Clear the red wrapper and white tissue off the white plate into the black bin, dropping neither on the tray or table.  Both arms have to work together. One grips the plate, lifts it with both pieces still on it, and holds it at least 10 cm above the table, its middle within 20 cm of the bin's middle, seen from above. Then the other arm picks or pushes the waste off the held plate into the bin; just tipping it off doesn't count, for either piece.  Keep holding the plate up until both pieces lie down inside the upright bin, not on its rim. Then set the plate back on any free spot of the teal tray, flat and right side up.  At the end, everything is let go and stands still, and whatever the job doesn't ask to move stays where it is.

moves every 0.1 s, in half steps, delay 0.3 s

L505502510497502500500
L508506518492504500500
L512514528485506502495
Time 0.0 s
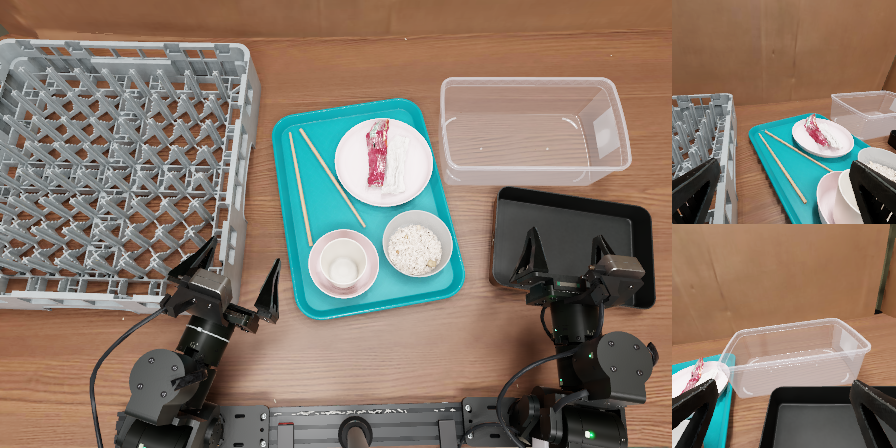C571 R581651298508505600599511492094 L469647292534505594594495466095

L514512532483508501495
L517498535486508501493
L520488537489510500495
L520484543489510498493
L520486546487510499495
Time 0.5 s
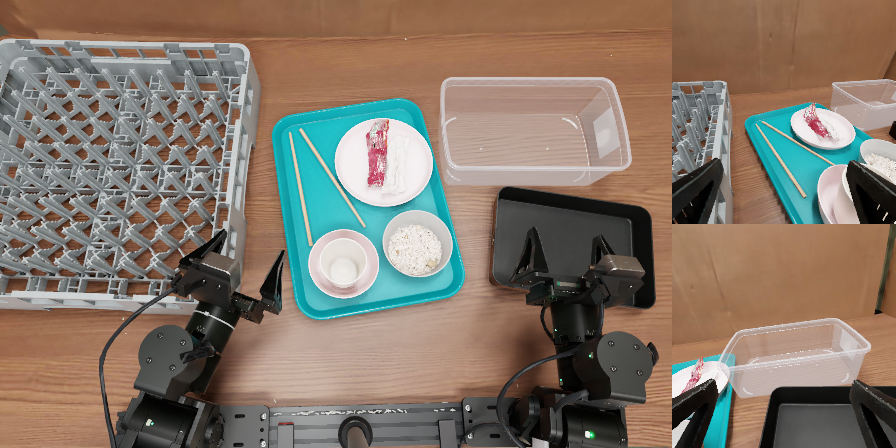C571 R581651298508505600599511492094 L471652297536515592593493465089

L522488550486512498492
L525486553486514498494
L526486560483514498491
L529486565483516498494
L531488572482516499490
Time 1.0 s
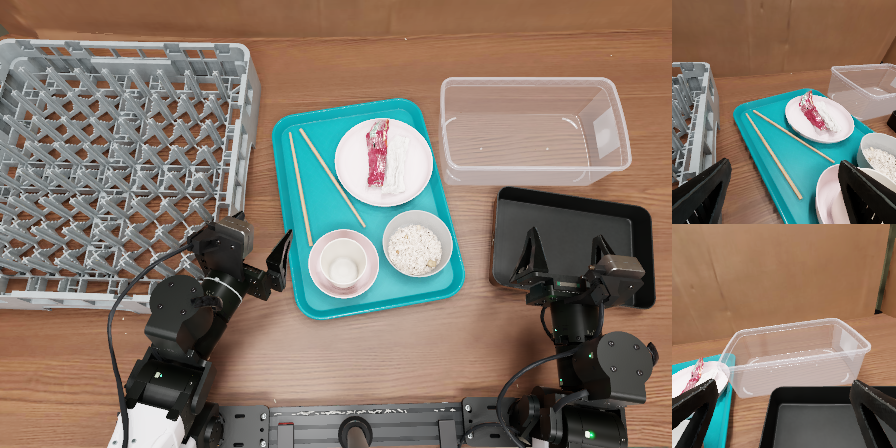C571 R581651298508505600599511492094 L475655305541528587591489461077

L533494574479516499493
L534496578479518499489
L533496582476518500492
L522490559487514499500
L525488561489514498491
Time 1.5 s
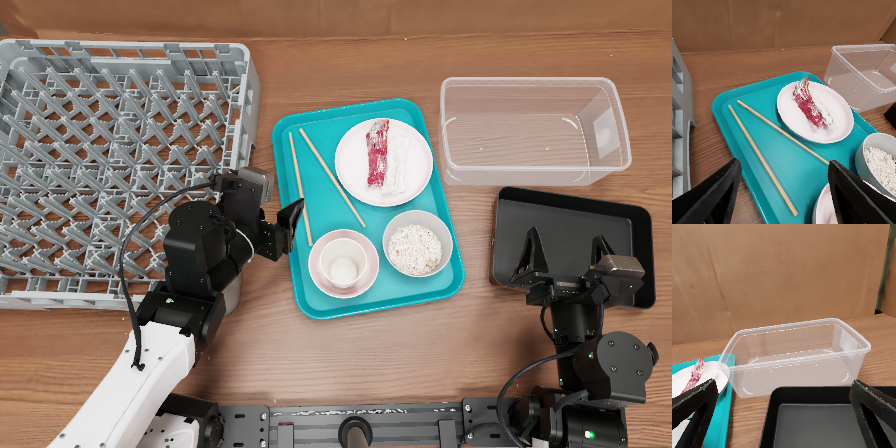C571 R581651298508505600599511492094 L481659318547545575588481456062

L528496567482516499491
L522496561484514499500
L522496564486514498492
L527496571483516498492
L522496564489514498500
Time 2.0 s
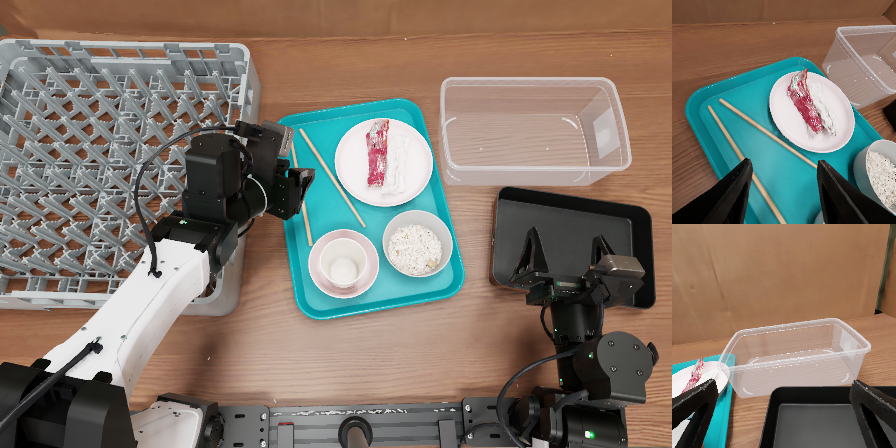C571 R581651298508505600599511492094 L486662330552559561584473454048

L522500564487514499492
L527504568482516499492
L522500561489512498500
L525512561491512498493
L529522560487514496493
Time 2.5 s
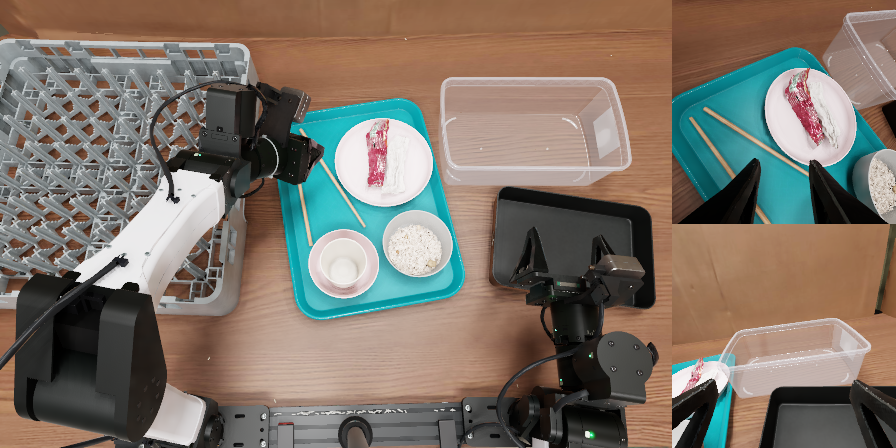C571 R581651298508505600599511492094 L491664341556569546581466453035

L526520554493512496500
L527532541496510496500
L527532533498508496500
L527534536498506496500
L524526522500506497500
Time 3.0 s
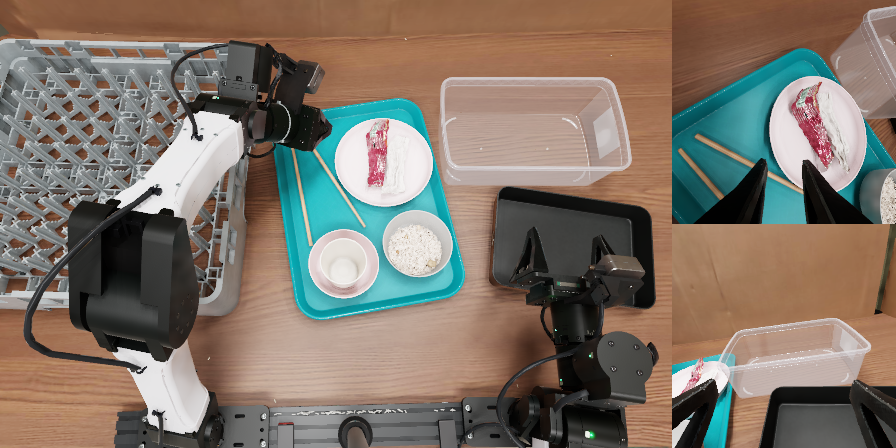C571 R581651298508505600599511492094 L495670353557574536579461453027

L526520519501506496500
L525514520504504496500
L524516522504504496500
L522520518
L520516516
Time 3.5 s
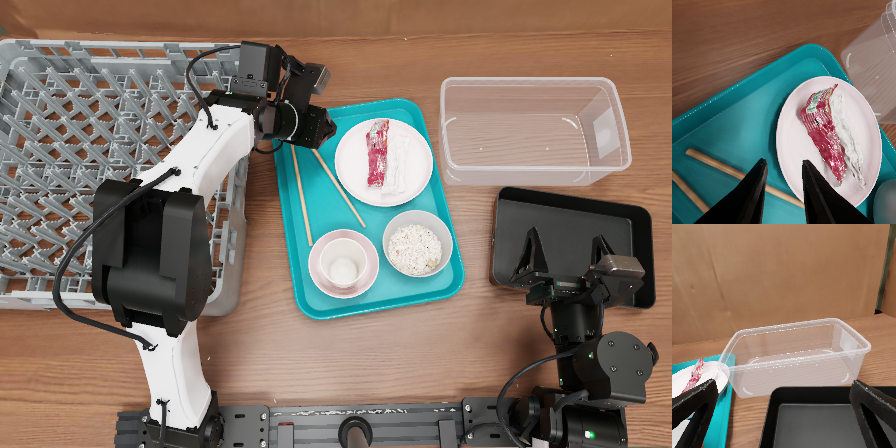C571 R581651298508505600599511492094 L497676357558574534579460452027

L519510515
L518508516
L519510518
L519512518
L518510513
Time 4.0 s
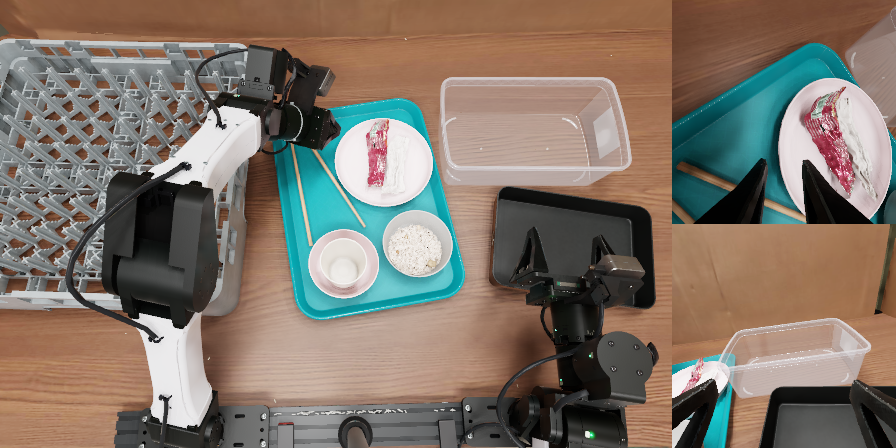C571 R581651298508505600599511492094 L498680358558574534578461452027

L515506511
L513500512
L513500512
L512500511
L512500511
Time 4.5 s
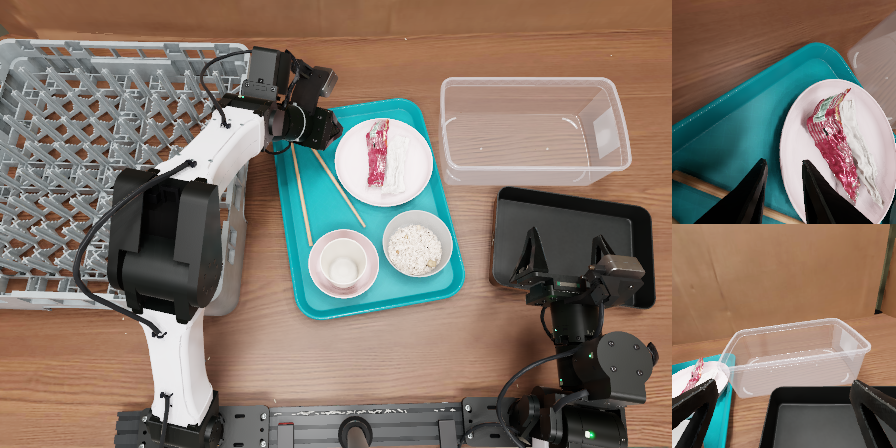C571 R581651298508505600599511492094 L499681359558574533578461451027

L512500511
L512502511
L512500511
L512500511
L512500511
L512500511
L512500511
L510502507
L509502502
L507500501
L504498501
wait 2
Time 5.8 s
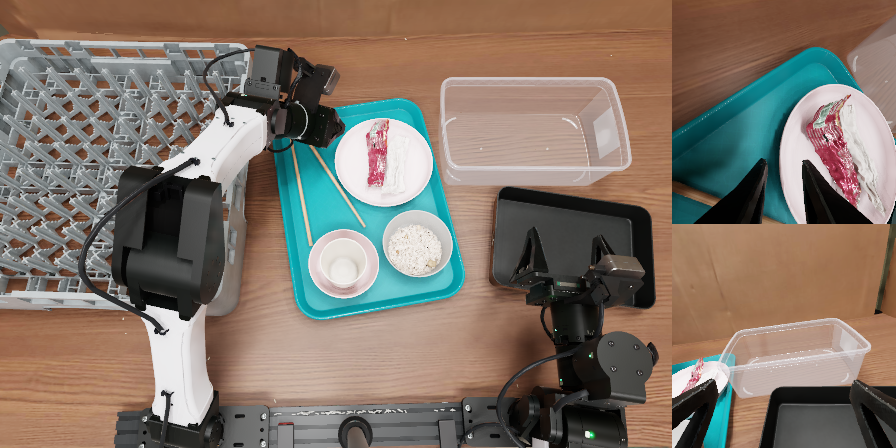C571 R581651298508505600599511492094 L500682360559573534577460451027

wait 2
L500510497500496500500
L500522494500492500500
L505546486496490502500
L507572474490490505500
L508578477489492506500
L505582480489492506500
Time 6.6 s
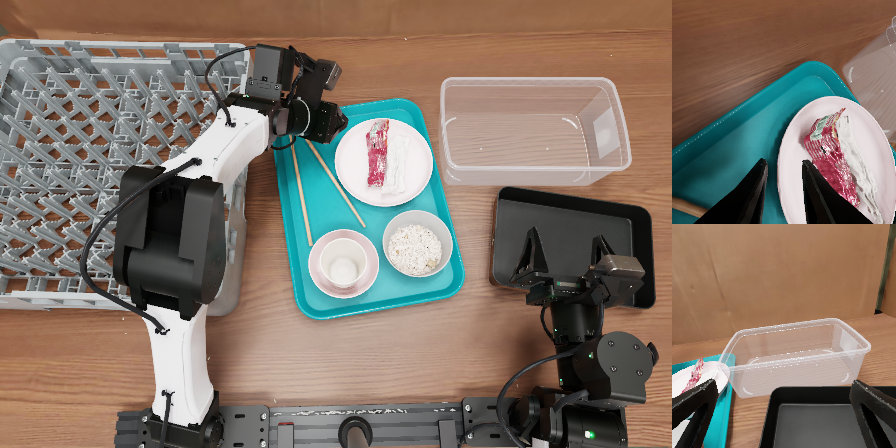C571 R581651298508505600599511492094 L502681362561570538577460450027

L496572483489494506500
L492558482490494507500
L489540485492496506490
L489530485495496506490
L489526485495496506488
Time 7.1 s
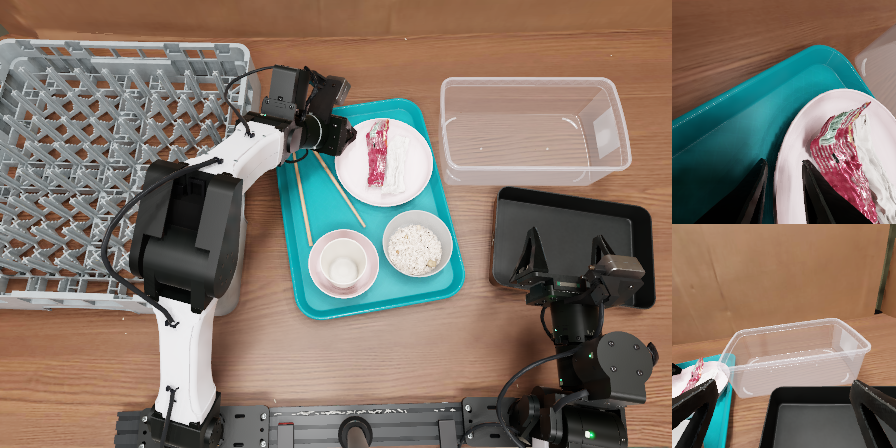C571 R581651298508505600599511492094 L506690362560570538578459452027

L488526483495496506492
L487528482492496506494
L489526482492498506500
L489526482492498506493
L488524483493498505494
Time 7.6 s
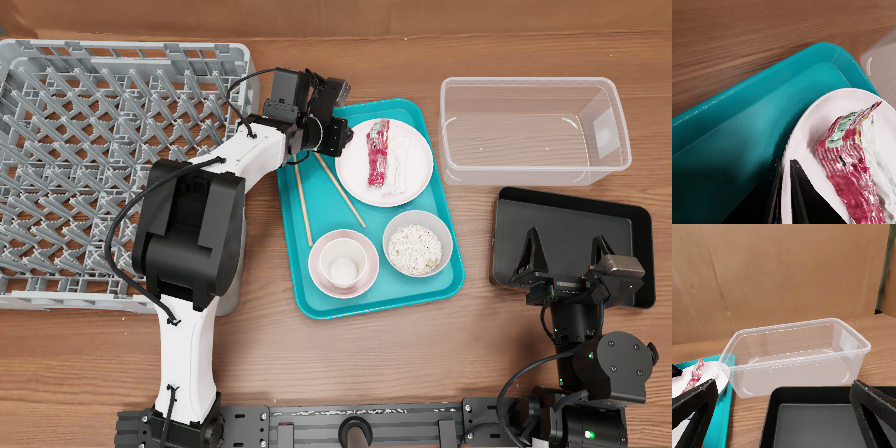C571 R581651298508505600599511492094 L506691362560570538578459453009

L489524485495498506500
L489524485495498506500
L489524485495498506500
R497498500496500499500 L489516485495498506497
R494494500492498500500 L489508485495498506497
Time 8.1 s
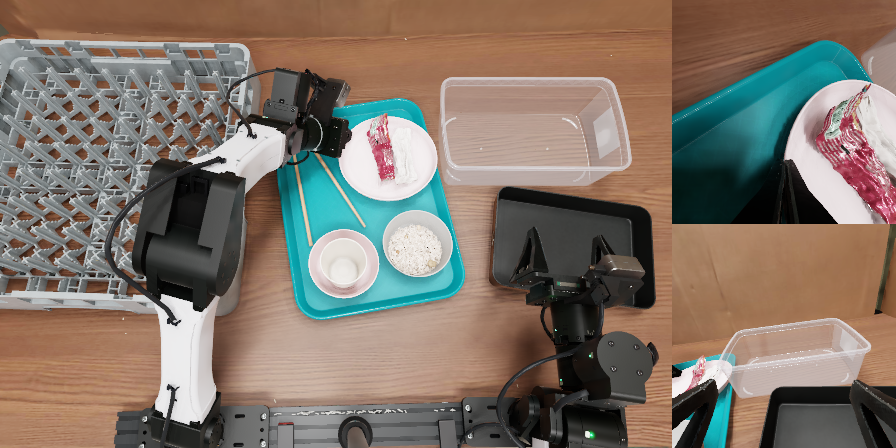C571 R581651298508505600599511492094 L506692362560571538578459453004

R492484500480498498500 L487484485495498506497
R486462501476496497500 L484460485495498506497
R482434502477494492500 L477430487
R483430504478494491500 L473402494
R486438503480496489500 L476388505510498501497
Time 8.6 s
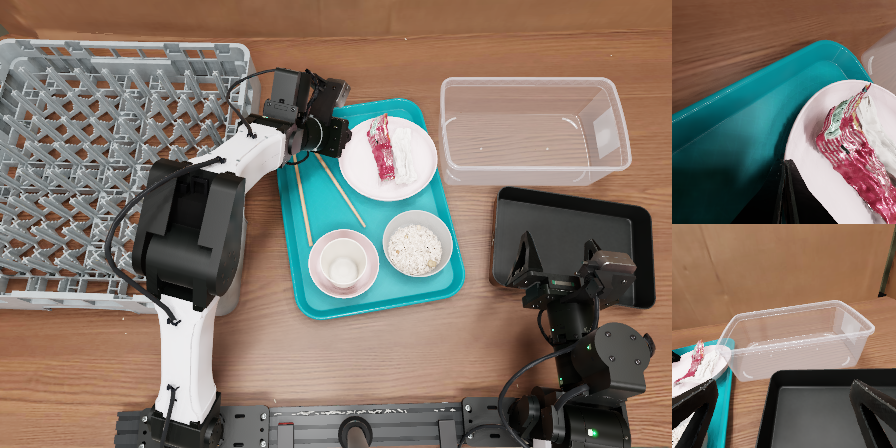C571 R579655298506518598599512492094 L506691361559572537579459454004

R487442505481496491500 L479364511518498498497
R487442505480498492500 L479346511520498496497
R489442506478498491500 L476342505520498496497
R486442509480496492500 L484346494520498496497
R486444512480498492500 L492356479520498496497
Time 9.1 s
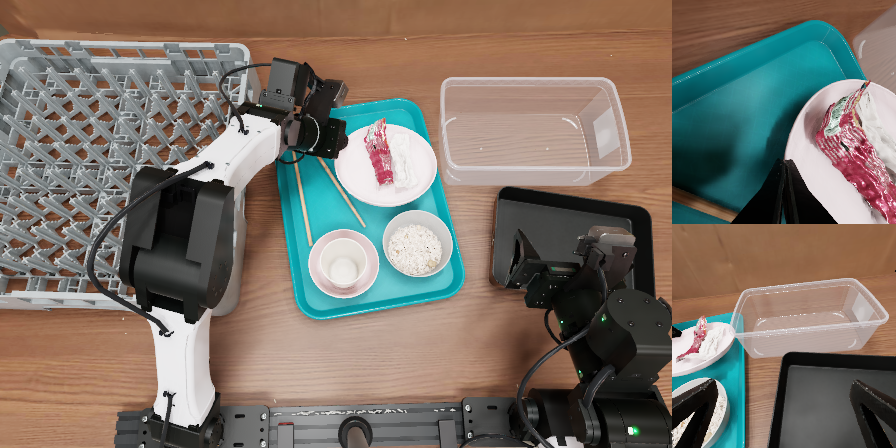C571 R575650297501540591600508495094 L504685355557577530580457458004

R485448513480496492500 L497364468517498496497
R482450516479498494500 L515384454513496498497
R481452518480498495500 L532408442508496500497
R480454519481498496500 L543432433
R484456518484500496500 L550452434
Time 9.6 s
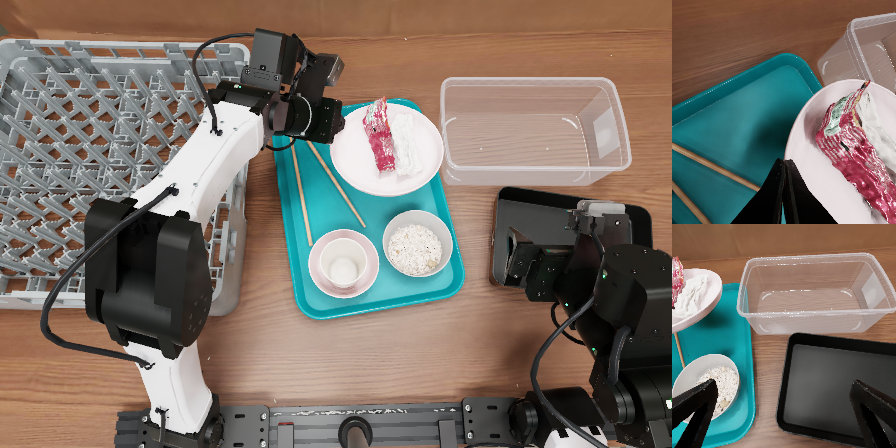C571 R571646297499561579600503499094 L503663352557574535580459456004

R484458518486500498500 L551462441501492499497
R484460518489500498500 L557464447503490500497
R488464516 L535466465504490498497
R492466514500502500500 L534466469504488498497
R495470512500502500500 L541466467506488497497
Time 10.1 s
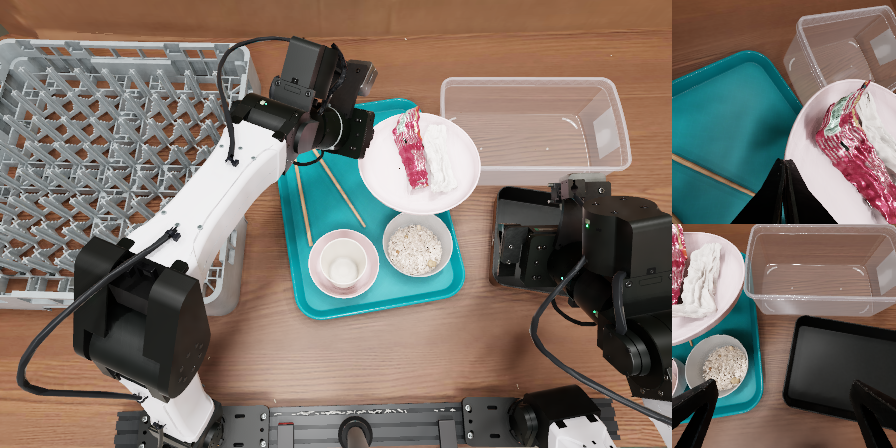C571 R567643298499577564600500502094 L515656340557574534579460454004

R492466514501500499500 L554468462507488498497
R493466513 L543466466506492497497
R496470513 L540470469504490498497
R500470511507502501500 L536474473506490497497
R500472511507502501500 L536476476507488498497
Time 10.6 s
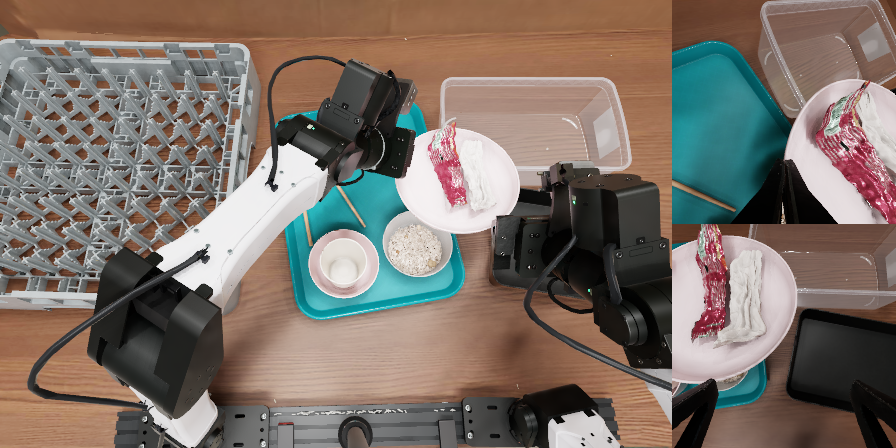C571 R565643299499582558600500503094 L529656333557575535580460455004

R499472510507502501500 L529480478506492497497
R499472510507502501500 L518488484504490498497
R499472510507502501500 L509494490503490500497
R499472510507502501500 L508500488501492501497
R499472510507502501500 L505502488501492501497
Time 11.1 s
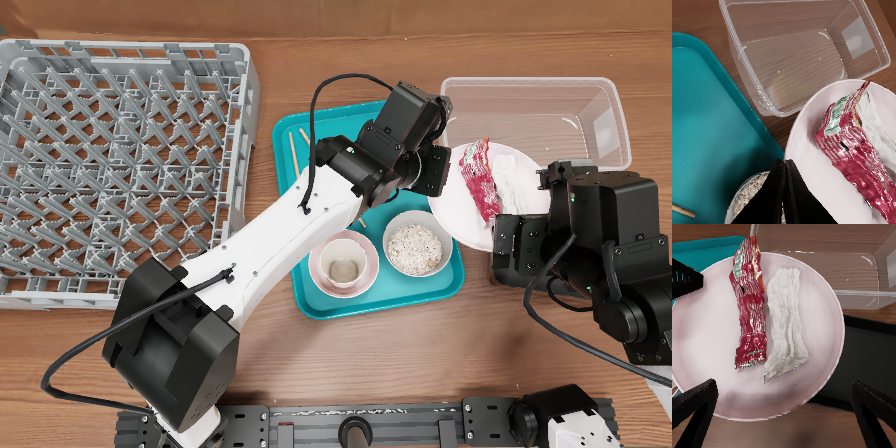C571 R565643299499582557600500503094 L539655327557574536580460456004

R499472510507502501500 L505504491501494501497
R499472510507502501500 L501508493501494501497
R500478508506502500500 L500510494501494501497
R500488506 L498516493500494503497
R500496503 L500516492497494503497
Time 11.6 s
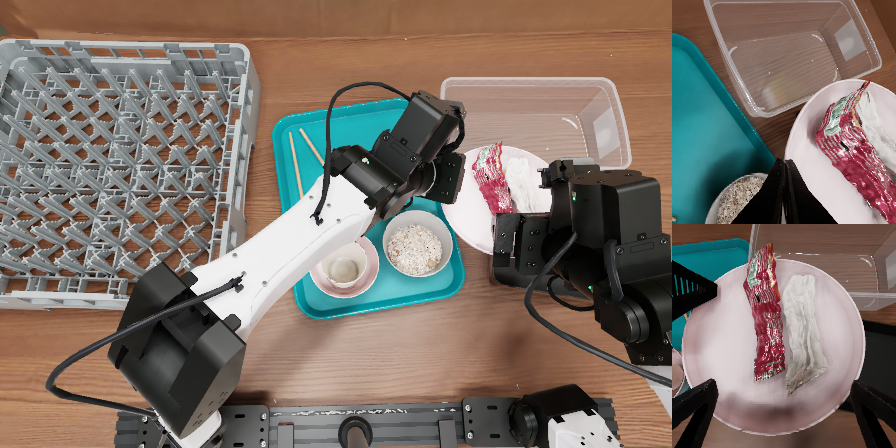C571 R565642300498581558600500503094 L543654324557573538580460456004

L496514496497494503497
L493512499
R501496501 L489506500
L490504499
L490504499
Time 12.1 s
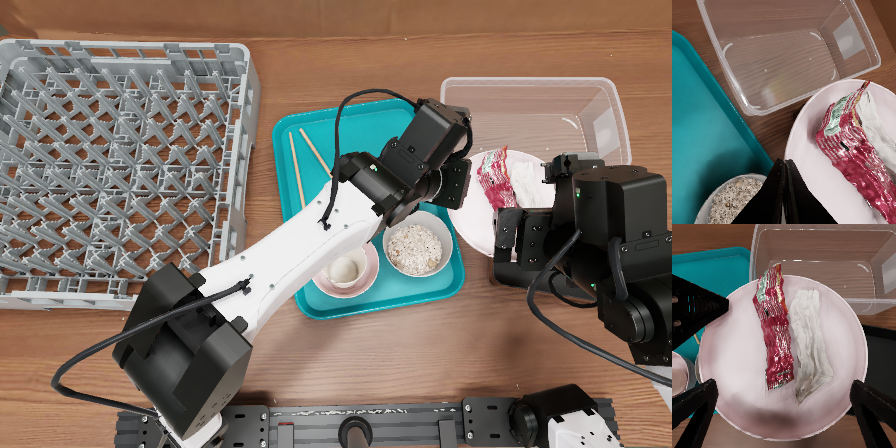C571 R564640300499580560600500502094 L545656323557573538581459457004

L490506499
L490504499
L490504499
L490504499
L490504499
L490504499
L492504500
L494498500
L497494500
L497494500
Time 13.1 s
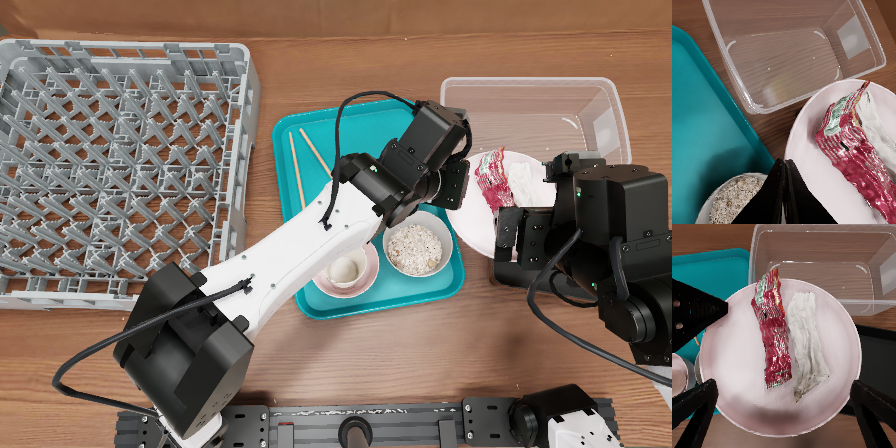C571 R565639301499580560600500502094 L544657323556574538582460459004

L497494500
L497494500
L499492499
L500492500
L499492501
L500490500
L500490500
L499490501
L500490500
L500490500
R502510510497494500500 L500490500
R502520521494490500500 L500490500
R503536541492482500500 L500492500
R502550554487474502500 L500490500
R499558551486470503500 L500492500
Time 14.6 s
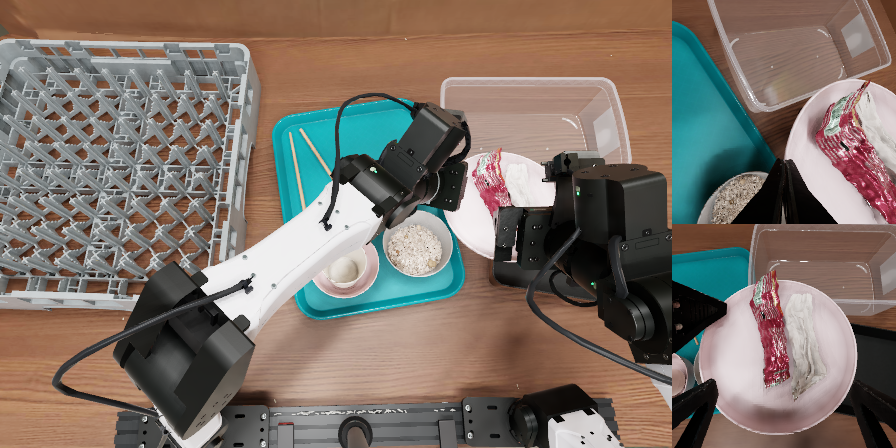C571 R565640301500581559600499502094 L544658323555574539582460459004

R496560545486466503500 L500492500
R491554530492472503500 L500492500
R488554516496480504500 L500492500
R487556505497488506500 L500492500
R493570493493492505500 L500492500
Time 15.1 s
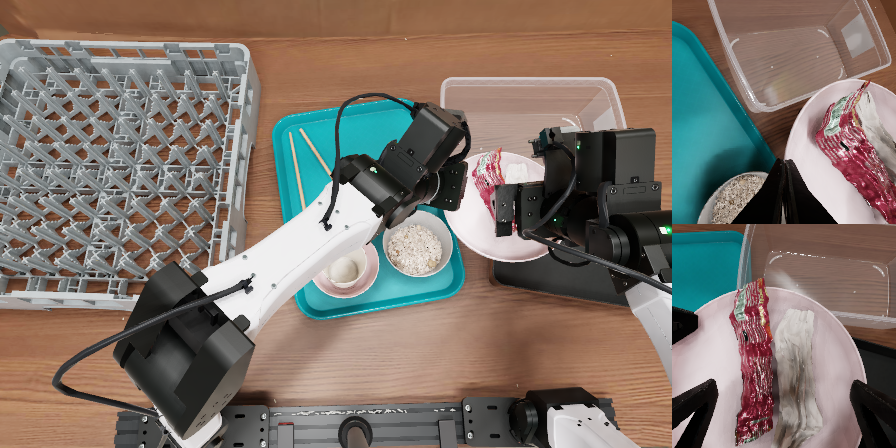C571 R568650312495585552599499512094 L544658323555574539582460459004

R494568489492494503500 L500492500
R495560487492496503500 L499492499
R495544487492496503495 L500492500
R495534487492496503495 L500492500
R495528487493496505490 L500492500
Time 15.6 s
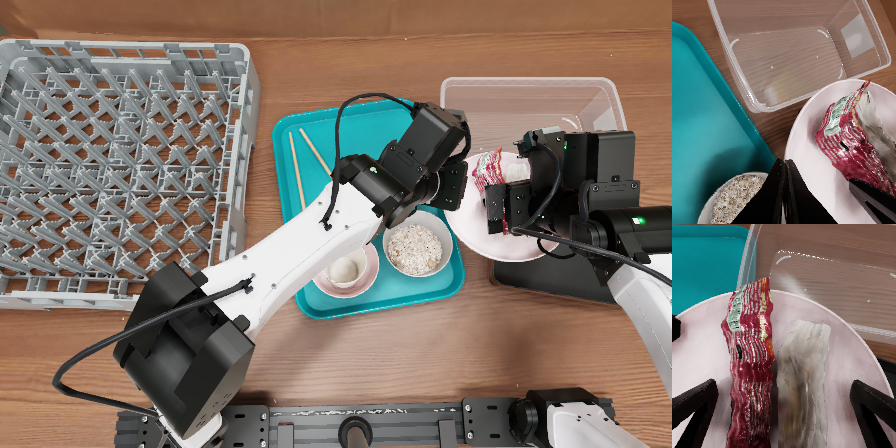C571 R567657316492584554598499518094 L544658323555574539582460459004

R495526487493496505490 L500492500
R495526487493496505490 L500492500
R495526487493496505490 L500492500
R495526487494496503490 L500492500
R495524487494496503490 L500492500
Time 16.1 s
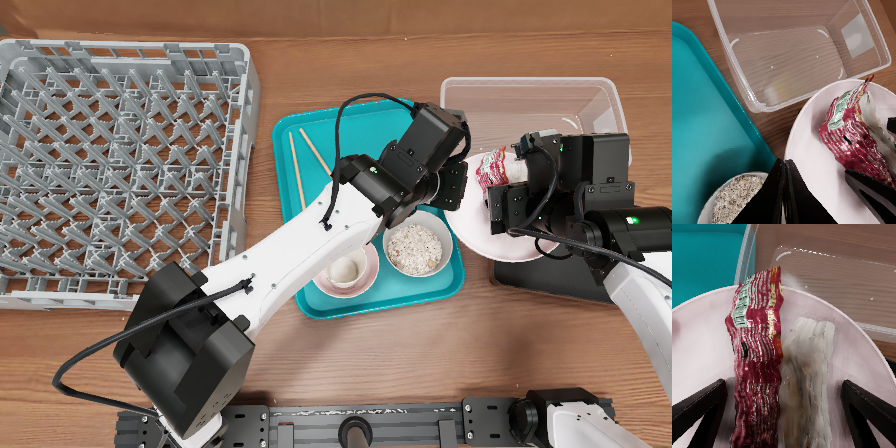C571 R566658316491584553598499518079 L544658323555574539582460459004

R497520489494498503490 L500492500
R498520490494498503490 L500492500
R498520490496498502490 L500492500
R500520489496498502490 L500492500
R500520489496498502495 L500492500
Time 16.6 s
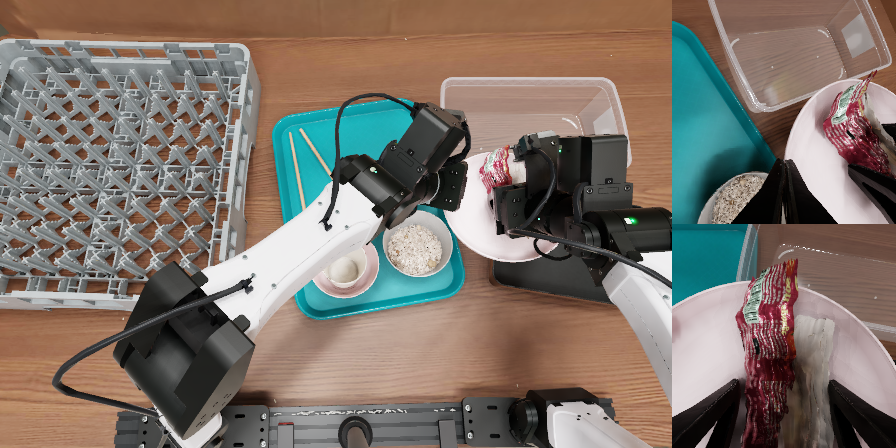C571 R566659316490585553598500519061 L544658323555574539582460459004

R500520489493498502495 L500492500
R500512489493498502495 L500492500
R501502490494498500505 L500492500
R504480493 L500492500
R506456497 L499490501
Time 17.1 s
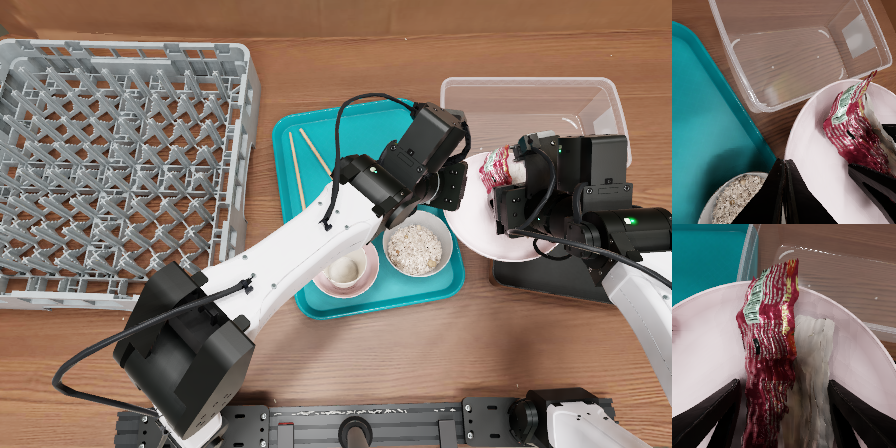C571 R566659316490584553598500519061 L544658323555574539582461459004

R519434506 L499492501
R530420514506496503500
R552422518510494504500 L500510503
R566432514510490504500 L500514503
R571452503510488504500 L500514503
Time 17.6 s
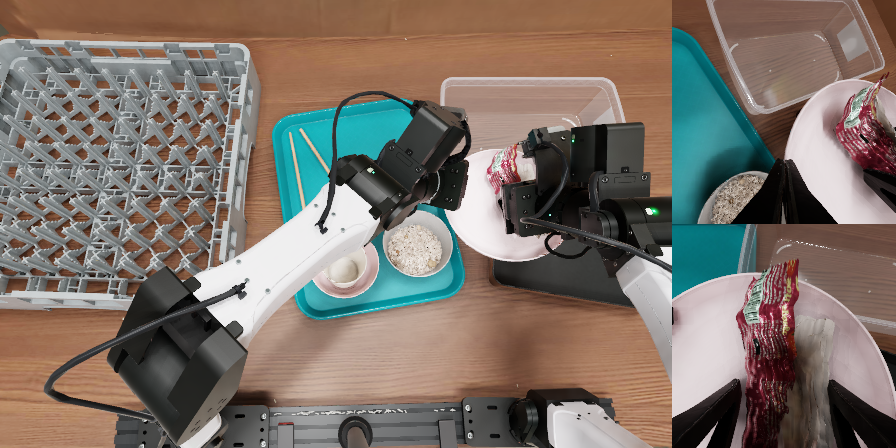C571 R568653314491587549598500518061 L544655323556573540582460459004

R569464493510484504500 L500514503
R555472491510482504500 L500514503
R552476485511480502500 L500514503
R552478480513480504500 L500514503
R550480478511482502500 L500514503
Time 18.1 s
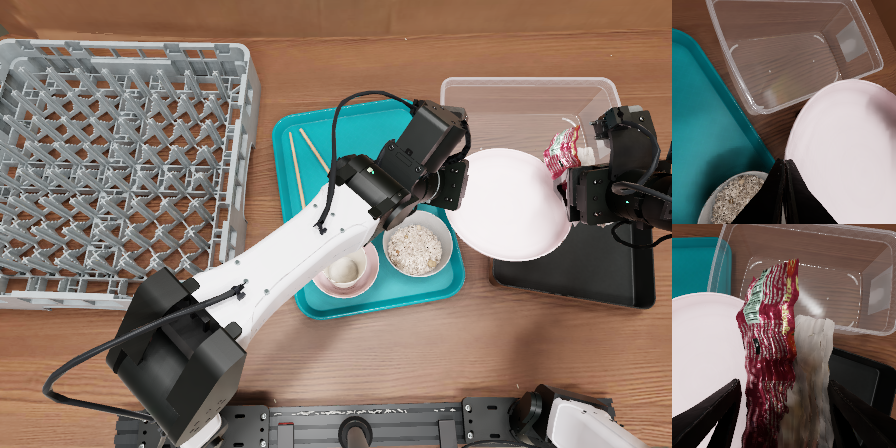C571 R585643314491585552599500516061 L544655323556573540582460459004

R529480489511484502500 L500514503
R520482494511484502500 L500514503
R521484492511486502500 L500514503
R524484492510488504500 L500512503
R518484495509488502500 L500512503
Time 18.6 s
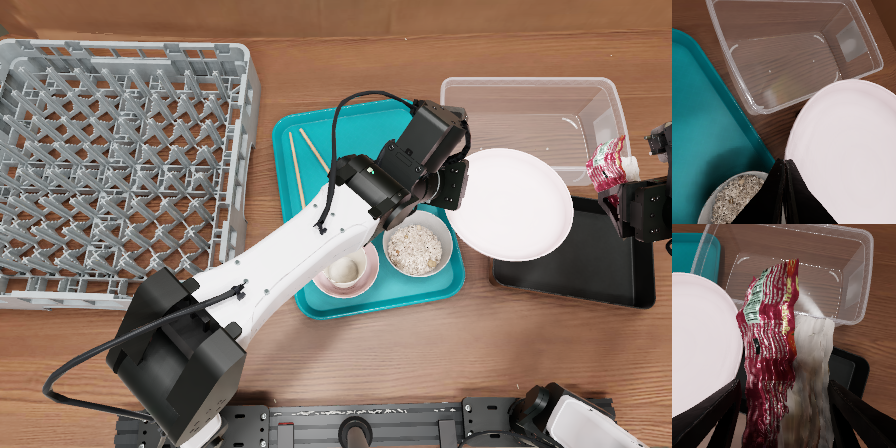C571 R597641309488583554598501520061 L544655323556573540582460459004

R514484499509490502500 L501512501
R511484500510492501500 L501512501
R510486498509492502500 L500512503
R510486498509494502500 L500512503
R510486498509494502500 L501512501
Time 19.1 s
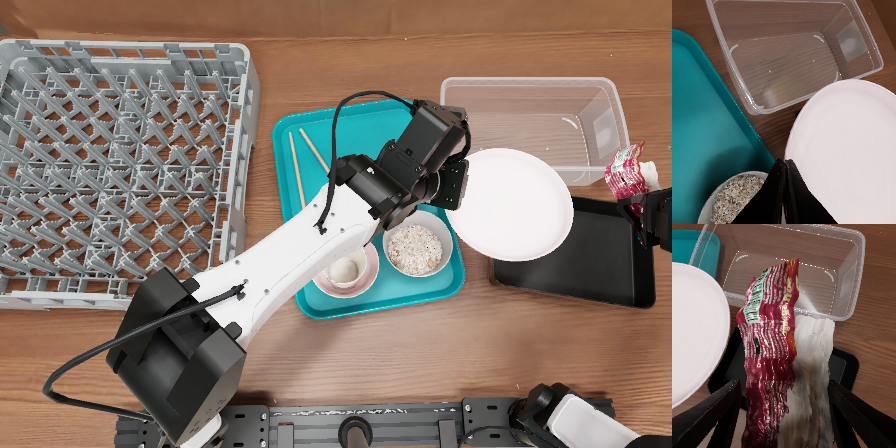C571 R603640306486582555597501523061 L544655323556573540582460459004

R508486500506494503500 L501512501
R503486503506494503500 L500514503
R500488506506494503500 L500512503
R496488504506496503500 L501512501
R496488504506498503500 L501512501
